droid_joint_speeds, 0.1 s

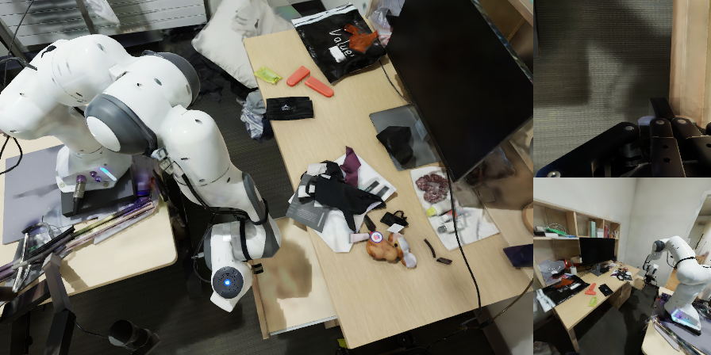R joints -39 56 -15 -111 55 146 -6, 308 -409 -75, 12 25 -96, 99 -5 11, 0. Camera 308 -645 1024, 14 43 -89, 95 -30 0

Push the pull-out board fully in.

[-0.04, 0.14, 0.21, 0.36, 0.12, 0.04, -0.01, 1.00]
